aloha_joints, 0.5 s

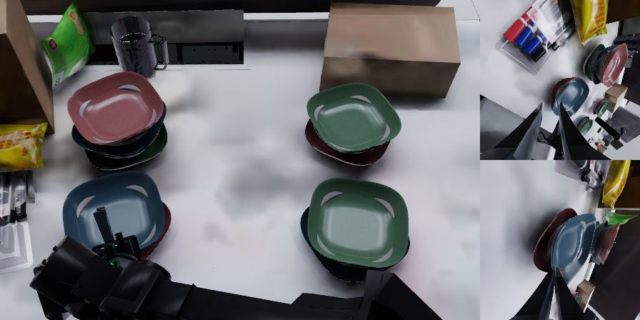R joints 64 134 106 -28 33 -52, 328 167 68, 69 19 -70, 67 21 71, 4. L joints 11 81 59 -42 19 -55, 333 319 131, 46 -23 -85, 76 -39 52, 26. Camera 7 0 708, 60 0 -80, -3 -100 -2
[0.191, 1.414, 1.035, -0.738, 0.326, -0.951, 0.30, 1.115, 2.333, 1.844, -0.488, 0.584, -0.910, 0.04]

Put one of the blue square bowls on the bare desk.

[0.191, 1.413, 1.035, -0.738, 0.326, -0.951, 0.28, 1.112, 2.325, 1.870, -0.517, 0.563, -0.909, 0.00]
